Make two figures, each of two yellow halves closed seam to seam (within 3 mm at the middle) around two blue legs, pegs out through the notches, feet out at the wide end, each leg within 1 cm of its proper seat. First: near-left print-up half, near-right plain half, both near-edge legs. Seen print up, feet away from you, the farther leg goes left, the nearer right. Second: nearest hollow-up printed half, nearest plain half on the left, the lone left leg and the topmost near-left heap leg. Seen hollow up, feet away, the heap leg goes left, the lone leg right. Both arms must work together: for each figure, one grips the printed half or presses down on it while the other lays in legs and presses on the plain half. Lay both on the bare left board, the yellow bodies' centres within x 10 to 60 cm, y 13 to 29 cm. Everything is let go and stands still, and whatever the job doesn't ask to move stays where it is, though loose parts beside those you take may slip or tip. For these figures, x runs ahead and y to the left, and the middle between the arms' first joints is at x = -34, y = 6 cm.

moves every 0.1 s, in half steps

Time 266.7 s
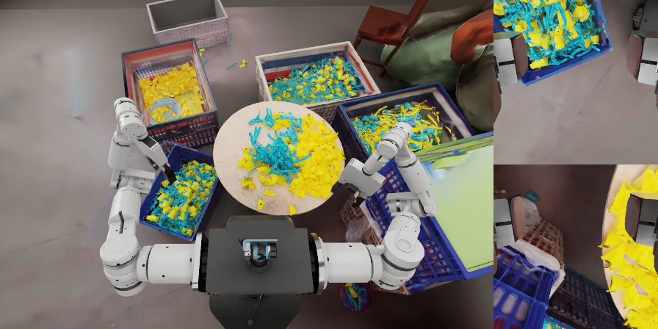C563 R620808366499600499426500567101e674749335 L401784386502600492574493434102e373740359

R489502502496504501500
R477504504492506500500 L500504500
R453508508490512498500e437520549 L500504500
R437510511489518497500e418526558
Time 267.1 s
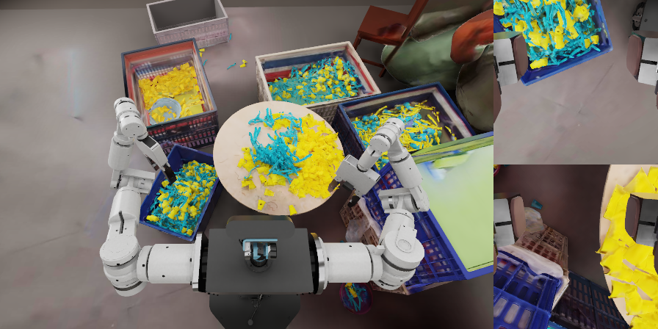C563 R614809368499600493432505573101e666750341 L402784386502600492574493433102e373740359

R414512513489520497500
R407512514490522495500
R404512516497524494500
R404514516503526494500e399524537
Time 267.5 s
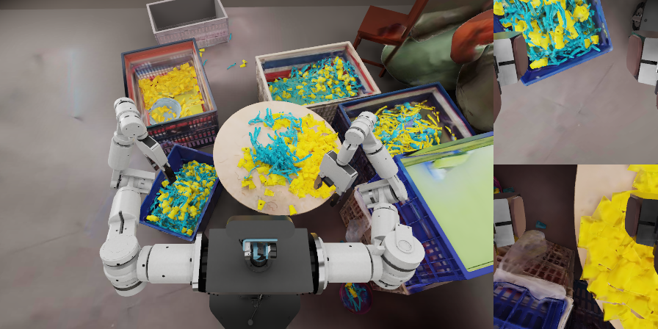C563 R598811370500599488446510583101e651752351 L402784386502600492574493433102e373740359

R403514515506524495500e398532527
R399514510507524499500
R402514513510524499500
R403514515511524501500
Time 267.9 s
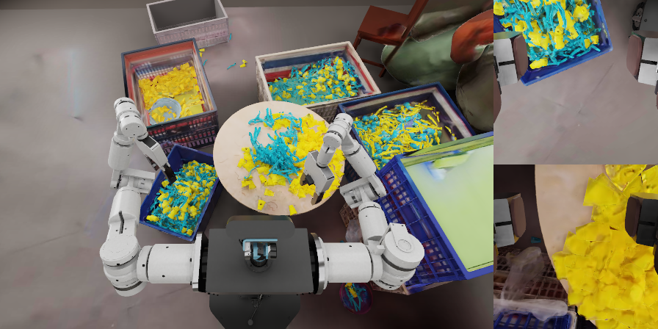C563 R576814374500600495467505594101e631757356 L402784386502600492574493433102e373740359

R402512513508524500500e409524504
R404514514507526502500e404524501
R400514509504526502500
R402514511501526499500
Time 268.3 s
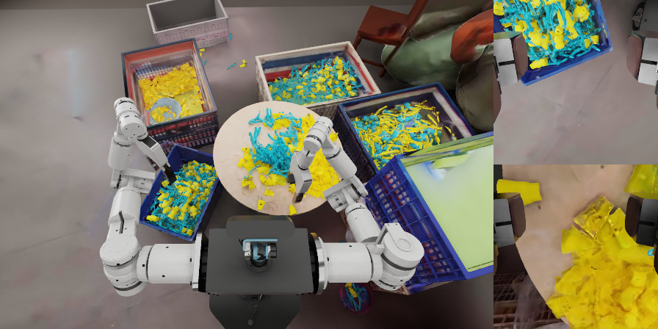C563 R556817378499600499488500599101e613760357 L402784386502600492574493433102e373740359

R403512512500526500500
R404512514500524500500
R406512512499524499500
R406512512500526497500
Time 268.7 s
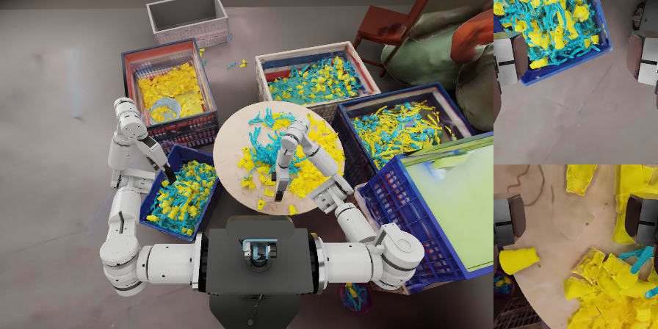C563 R536820381499600499509501600101e597757357 L402784386502600492574493433102e373740359

R416512511501522499500
R426510510500518500500
R446508506499514499500
R460504504501510499500
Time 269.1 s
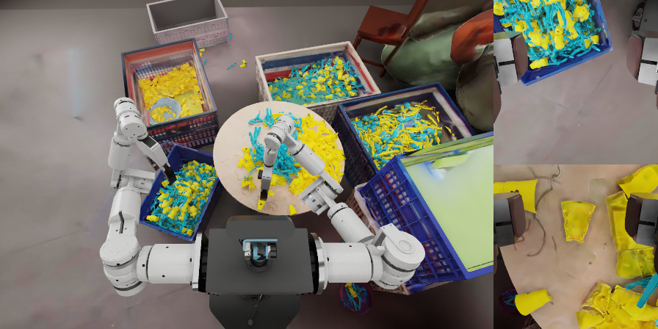C563 R523822383499600499521501598101e586753356 L402784386502600492574493433102e373740359

R480502502
R494500500
hold
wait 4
R513514499499500499476
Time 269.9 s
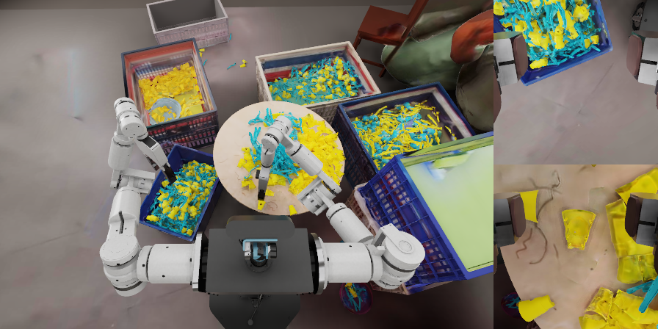C563 R520822383499600500524500597086e585753356 L402784386502600492574493433102e373740359

R524528497499500499476
R526534496499500501484
R524534497499500501479
R517534498500500500508
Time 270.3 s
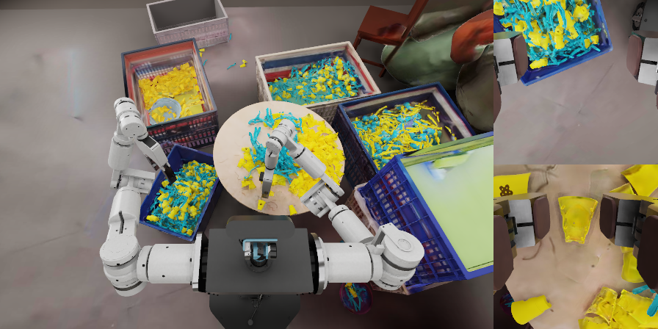C563 R525828382500600499524501597057e589758355 L402784386502600492574493433102e373740359

R507532499
R501526499e513506499
R501520499e511500503
R504512502
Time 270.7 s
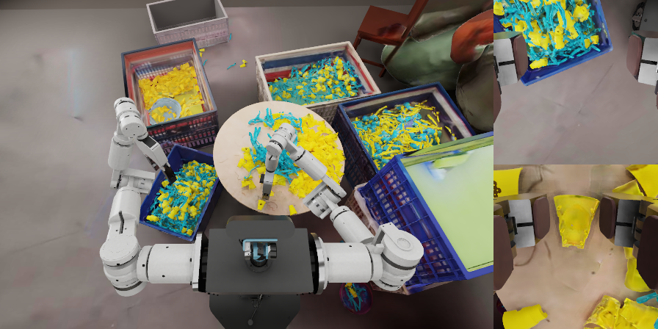C563 R526834383500600500524500597057e591760354 L402784386502600492574493433102e373740359

R503504500
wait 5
R500500500
R500502500
hold
hold
R500502500
hold
hold
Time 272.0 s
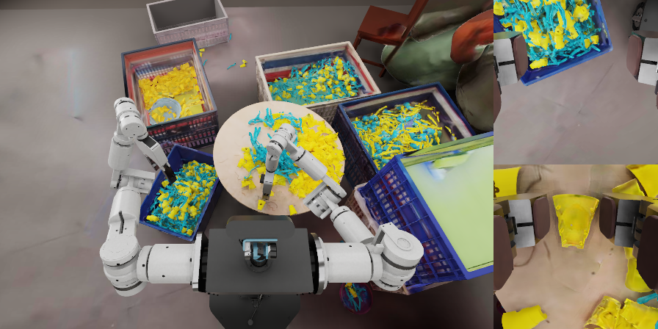C563 R526834383500600500524500597057e592760354 L402784386502600492574493433102e373740359

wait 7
Re504492507
R500500500e504490507
hold
R500500500
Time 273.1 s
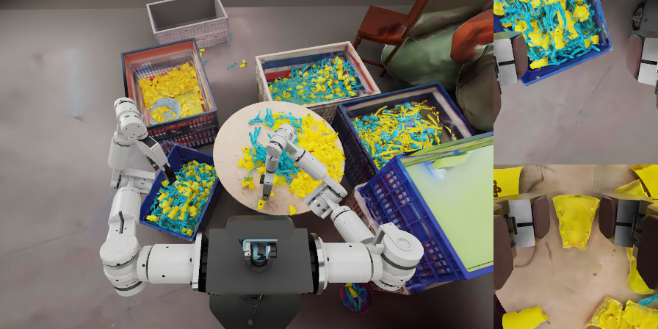C563 R526835382500600499523501597057e592760354 L402784386502600492574493433102e373740359

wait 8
R500500500500500500493
R500498500500500500493
R500498500500500500494
R500500500500500500494
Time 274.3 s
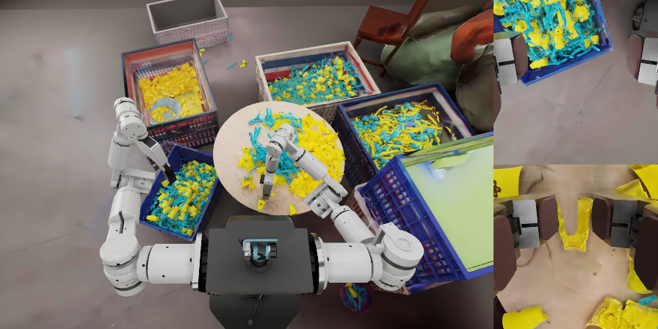C563 R526835382500600499523501597041e593760354 L402784386502600492574493433102e373740359

R500502500
R499502499500500500493
R499502499500500500492
hold
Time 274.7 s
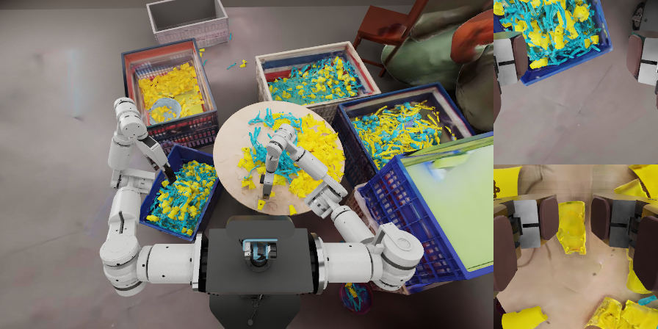C563 R526835382500600499523501597038e593760354 L402784386502600492574493433102e373740359

hold
hold
hold
hold
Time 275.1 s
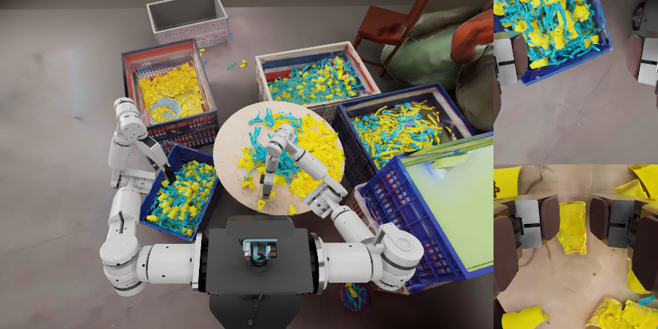C563 R526835382500600499523501597037e593760354 L402784386502600492574493433102e373740359

hold
hold
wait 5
R500494500
R500488500
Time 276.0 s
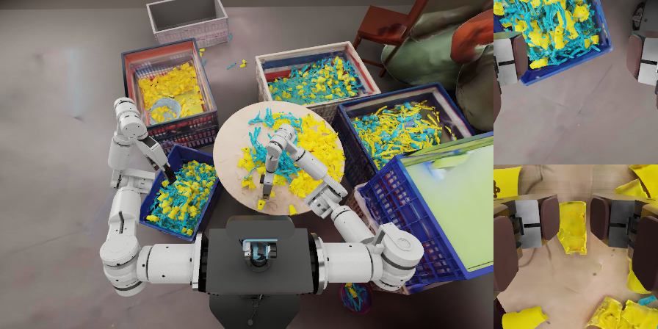C563 R526834382500600499524501597037e593759355 L402784386502600492574493433102e373740359

R500486497500492500511
R500484497500486500511
R499484493500476500516
R499482490500468500512
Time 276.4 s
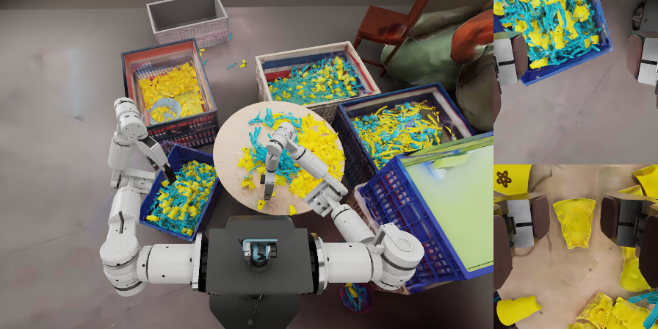C563 R526832381500600499513501599056e593758355 L402784386502600492574493433102e373740359

R500490494500482500500
hold
hold
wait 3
R501506501500500500494
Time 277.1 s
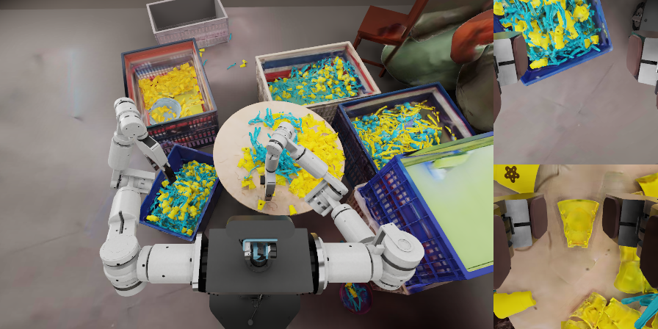C563 R526830381500600499505501600056e593757356 L402784386502600492574493433102e373740359

R504512504503500500494
R504518502
R501520499
R501516499
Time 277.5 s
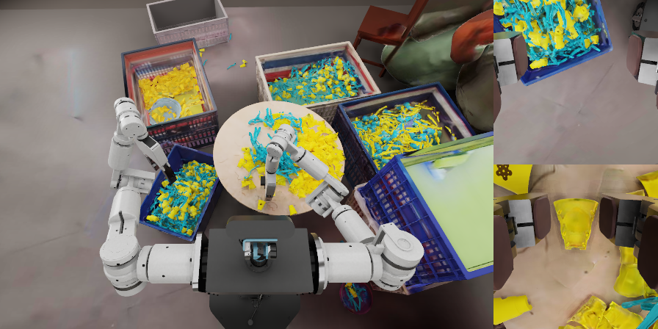C563 R526833381500600500505500600054e594759355 L402784386502600492574493433102e373740359

R500514500
R500508500
hold
hold
